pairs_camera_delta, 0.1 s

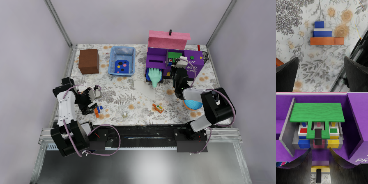R 248 -172 983, 9 -82 56, 100 8 -4, 27. L -289 85 900, 43 22 87, 41 81 -41, 82. Camera 940, 2 -47 -88

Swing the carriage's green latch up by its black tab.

R: position x=-3 y=-14 z=-5 rotation rx=+2.0 ry=-0.8 rz=+0.5 grip=-1 | L: position x=+0 y=+0 z=+0 rotation rx=+0.0 ry=-0.1 rz=+0.0 grip=-1
